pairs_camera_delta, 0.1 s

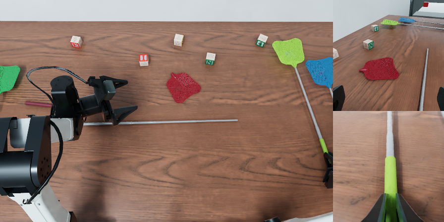R 496 138 889, -14 -60 78, 99 -16 5, 11. L -112 -46 857, 92 -27 29, 37 85 -38, 90. Camera 893, -2 -41 -91

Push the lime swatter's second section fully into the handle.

R: grip=+18 | L: position x=+0 y=+0 z=+0 grip=+1
